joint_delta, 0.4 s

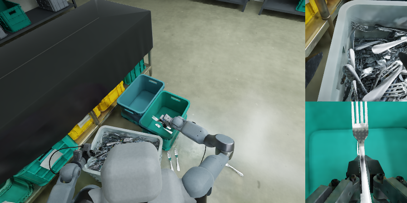R joints -6 45 -53 78 48 -29 -8, 627 -177 217, 52 30 -80, 72 -65 23, 8. L joints 105 -45 -56 -125 -44 36 7, 413 337 361, 77 -20 -61, -26 -97 -1, 101. Camera -107 -56 1471, 62 -4 -79, -10 -99 -3

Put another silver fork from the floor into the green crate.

R550609417316465491376492
